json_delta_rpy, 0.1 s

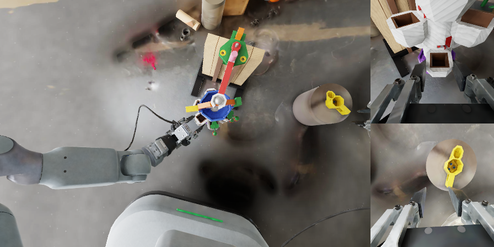R 471 -410 266, 6 13 -99, 95 -32 1, 40. L 358 70 160, 67 -54 -51, -64 -77 -1, 40. Camera 289 69 967, 5 7 -100, 23 -97 -5

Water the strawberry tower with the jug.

{"right": {"position": {"x": 3.7, "y": -4.9, "z": -3.0}, "rotation": {"roll": 0.0, "pitch": 0.1, "yaw": -1.8}, "grip": 0.41}, "left": {"grip": 0.00}}
